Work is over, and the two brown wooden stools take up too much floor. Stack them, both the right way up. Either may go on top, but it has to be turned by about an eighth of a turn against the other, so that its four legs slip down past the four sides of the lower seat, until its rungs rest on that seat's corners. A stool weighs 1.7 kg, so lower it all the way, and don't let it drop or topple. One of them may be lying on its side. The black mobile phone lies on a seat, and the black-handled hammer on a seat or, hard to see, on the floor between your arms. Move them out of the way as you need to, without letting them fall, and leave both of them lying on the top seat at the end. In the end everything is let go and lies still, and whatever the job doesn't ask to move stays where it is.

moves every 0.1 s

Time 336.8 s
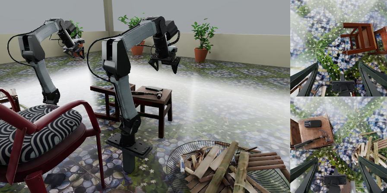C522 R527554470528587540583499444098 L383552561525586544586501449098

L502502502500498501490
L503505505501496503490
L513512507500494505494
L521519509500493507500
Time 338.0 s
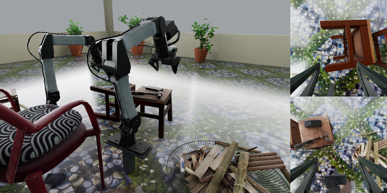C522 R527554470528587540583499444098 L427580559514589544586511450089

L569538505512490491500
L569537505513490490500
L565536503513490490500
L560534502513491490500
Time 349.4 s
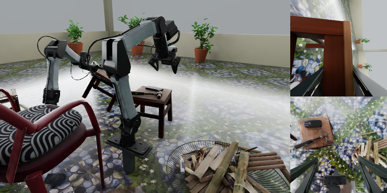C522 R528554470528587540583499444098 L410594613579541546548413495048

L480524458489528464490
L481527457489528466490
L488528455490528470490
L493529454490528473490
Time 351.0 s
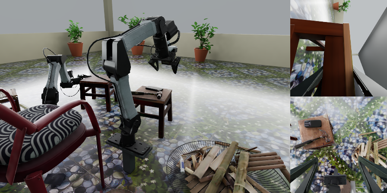C522 R528554470528587540583499444098 L382611619586503550503400500048

L519517457493524497490
L519514458494523498490
L519514458494523498490
L519514458494523498490
L519514458494524498490
L519514458494524498490
L519514458494523498490
L518514459494523498490
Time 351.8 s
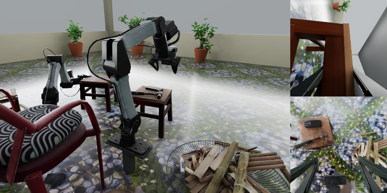C522 R528554470528587540583499444098 L382612619586503551503400500048

L518513459494523498490
L518513461494523498490
L517512464495523498490
L517511466495522499490
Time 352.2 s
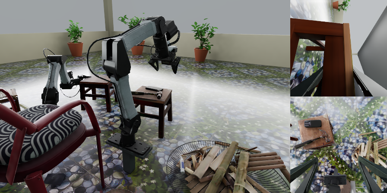C522 R528554470528587540583499444098 L382612617587502549501400501048

L516510468495522499490
L515509470495520500490
L514509472495519500490
L512509475495517500490
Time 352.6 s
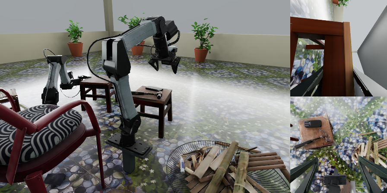C522 R528554470528587540583499444098 L384612615590501544501400501048

L511508477495515500490
L510508479495514499490
L509508482496512499490
L507507485496510499490
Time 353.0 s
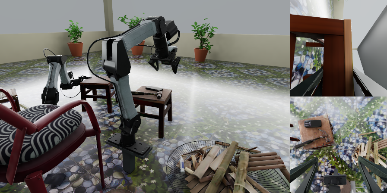C522 R528554470528587540583499444098 L385613612593502537502400501048

L506507488496507499490
L504506492496504499490
L502506495496503499490
L501506497496501499490
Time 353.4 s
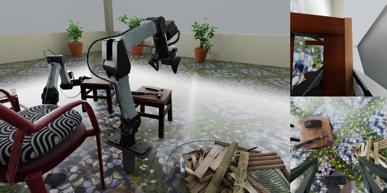C522 R528554470528587540583499444098 L386613610595502532501400501048

L500506499496500500490
L499506500496499500490
L499506501496499500490
L499506501496499500490
L499506501496499500490
L499506501496499500490
L499506501496499500490
L499506501496498500490
L499506501496498500490
L499506501496499500490
L502503499497500500490
L506500497
L515494493498503500490
L524488489500505500490
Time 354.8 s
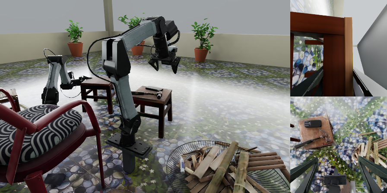C522 R528554470528587540583499444098 L387613609595502531501400501048

L535487484500507500490
L541485482501509500490
L542486483501508500490
L539486485501507500490
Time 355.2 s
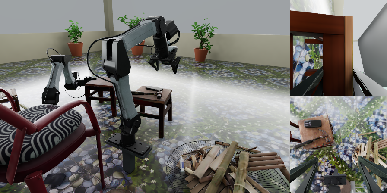C522 R528554470528587540583499444098 L401613601598502518502400500048

L536486488501505500490
L534487490501503500490
L532490493501502500490
L530494495501501499490
